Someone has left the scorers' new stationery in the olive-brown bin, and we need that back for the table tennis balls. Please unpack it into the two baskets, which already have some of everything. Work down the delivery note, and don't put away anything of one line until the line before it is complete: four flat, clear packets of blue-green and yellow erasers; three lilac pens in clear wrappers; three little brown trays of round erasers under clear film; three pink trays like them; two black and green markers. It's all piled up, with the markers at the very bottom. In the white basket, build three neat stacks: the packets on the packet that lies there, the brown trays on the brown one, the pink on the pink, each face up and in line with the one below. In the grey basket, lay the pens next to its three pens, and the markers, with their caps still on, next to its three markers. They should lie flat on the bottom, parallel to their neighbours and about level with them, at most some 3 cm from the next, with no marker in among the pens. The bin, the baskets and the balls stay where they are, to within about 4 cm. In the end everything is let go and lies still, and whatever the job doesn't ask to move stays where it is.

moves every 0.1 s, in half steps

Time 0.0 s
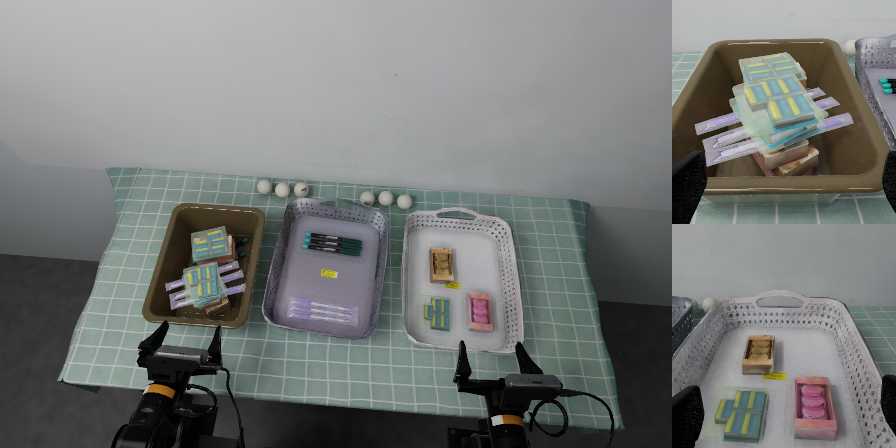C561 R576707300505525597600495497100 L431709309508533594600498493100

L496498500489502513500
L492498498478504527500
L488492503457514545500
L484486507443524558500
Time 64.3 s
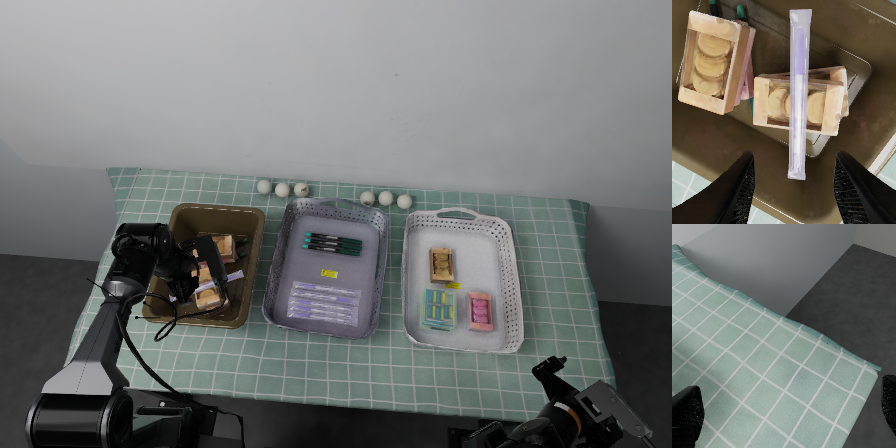C561 R614703282568557546556500417100 L428704333501598520540518410044

L495504488
L496502492
L496502496
hold
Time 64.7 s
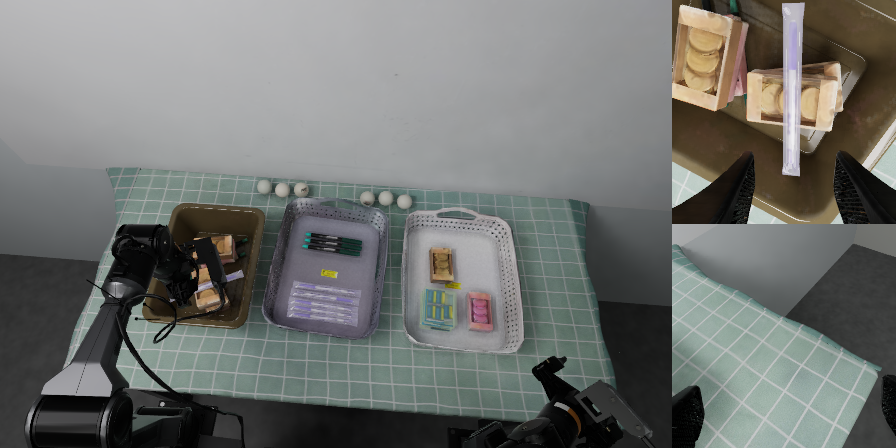C561 R614703282568557546556500417100 L428704332500598518540516410044

hold
hold
hold
L505524512492500500480
L511548521484502501480
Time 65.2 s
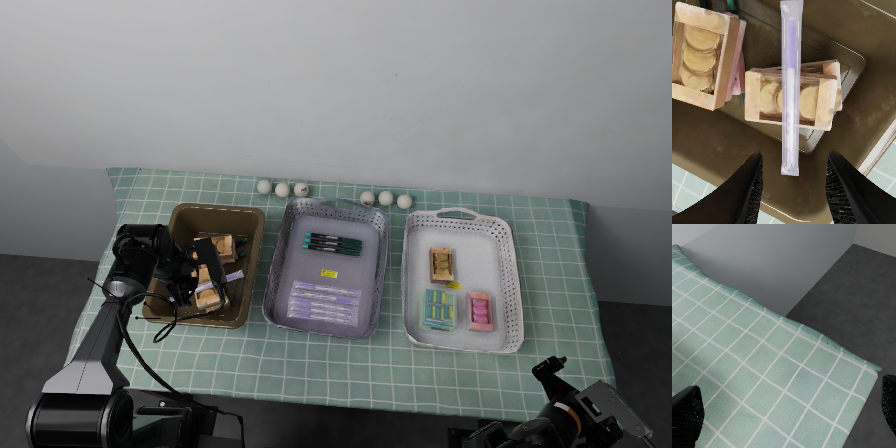C561 R614703282568557546556500417100 L428706332500599515540514410030

L516578529474500502489
L520590535470500502500
L518584533480498501500
L514572527492500500500
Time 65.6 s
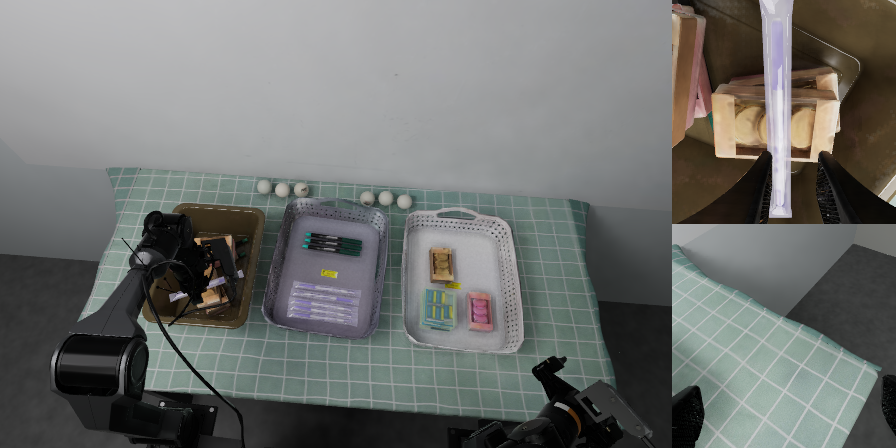C561 R614703282568557546556500417100 L430720334499600498540499408025

L509556521
L507548514
L505532510
L506518508
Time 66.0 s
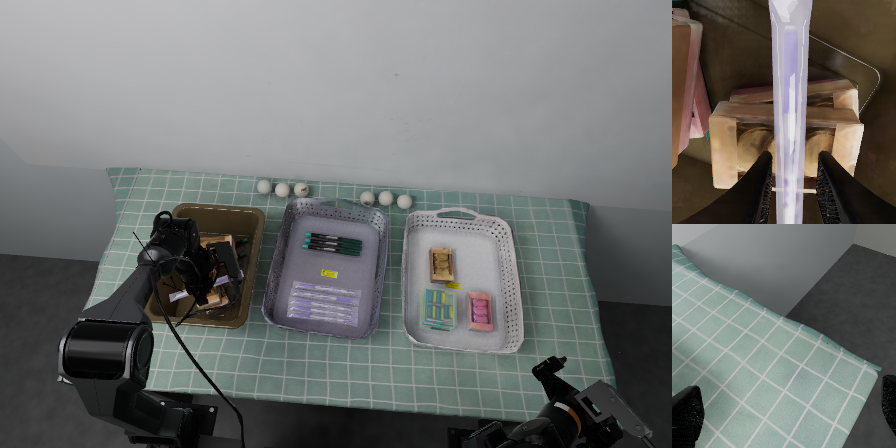C561 R614703282568557546556500417100 L430726336499600499540500408025

L506510508
L506508506
L506508506
L506508506
L504506504
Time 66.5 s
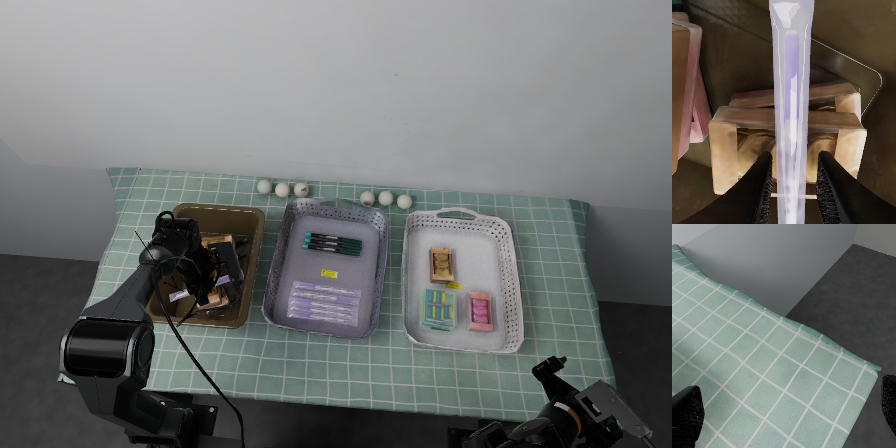C561 R614703282568557546556500417100 L430727336499600499540499408025

L502504504
hold
hold
hold
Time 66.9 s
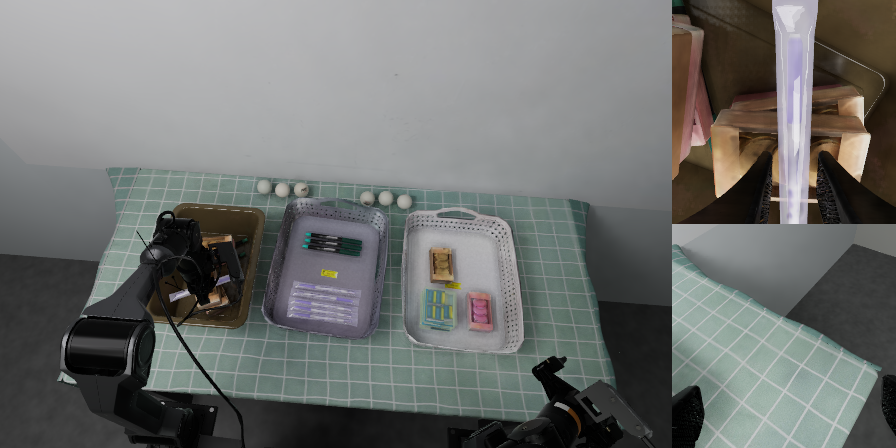C561 R614703282568557546556500417100 L430728336499600499540500408025

hold
L502500500500500500476
L502500500500500500476
L500500500500500500490
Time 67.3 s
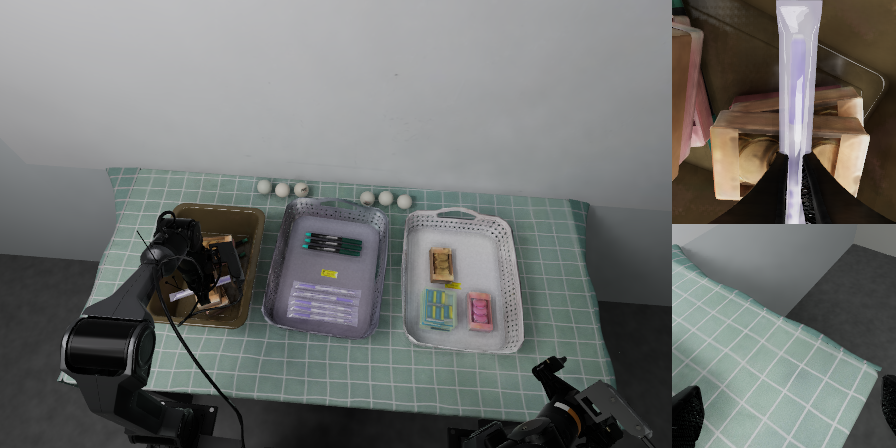C561 R614703282568557546556500417100 L431728336499600499540500408008

L500500500500500500493
L500500500500500500493
L500500500500500500493
L508474500502502500493
L516448501504504500493
L561432510508518500493
L599424516510532497493
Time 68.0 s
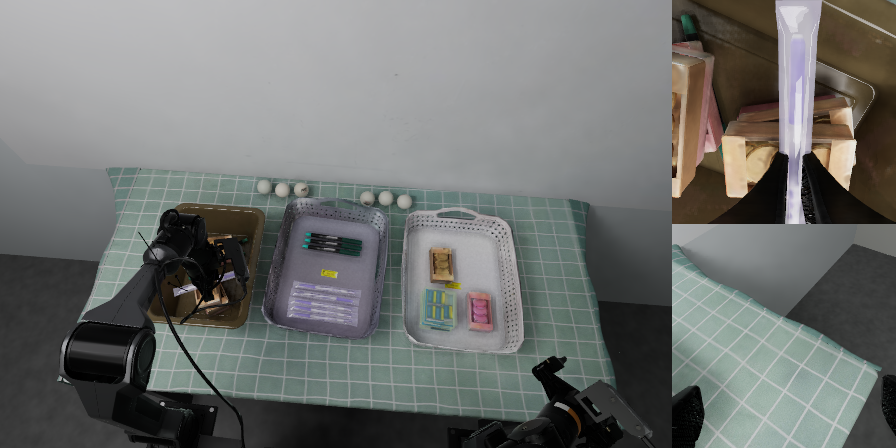C561 R614703282568557546556500417100 L436722338499600502534502406008

L633438518510540497493
L649454519510542497493
L657476518506540496493
L658492520504538498493
